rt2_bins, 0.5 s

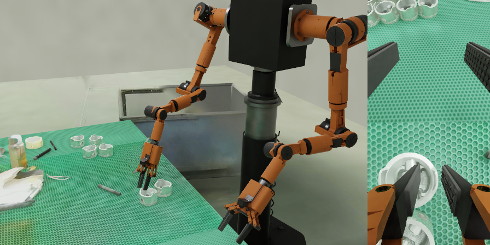R 511 -200 69, 40 10 -91, 24 -97 1, 26. L 559 391 174, 75 0 -67, -1 -100 -1, 72. Base. Camera 1274 1104 913, -57 -75 -34, -80 60 0

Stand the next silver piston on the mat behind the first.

0 122 79 184 128 127 124 159 128 128 128 128 128 128 2 128 128 128
